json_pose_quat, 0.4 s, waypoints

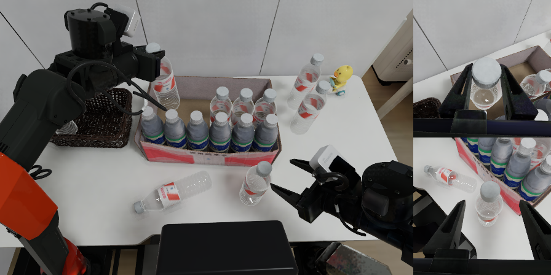R 153 -172 252, 62 60 -50, 70 -72 0, 65. L 418 93 336, 81 -44 -39, -48 -88 1, 32. Camera -16 -10 708, 49 -1 -87, -3 -100 0
{"right": {"position": [0.153, -0.172, 0.252], "rotation": [0.188, -0.803, -0.325, -0.464], "gripper": 0.065}, "left": {"position": [0.418, 0.093, 0.336], "rotation": [0.138, 0.810, -0.204, 0.533], "gripper": 0.032}}

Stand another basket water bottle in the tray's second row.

{"right": {"gripper": 0.066}, "left": {"position": [0.406, -0.001, 0.263], "rotation": [0.187, 0.788, -0.282, 0.514], "gripper": 0.000}}
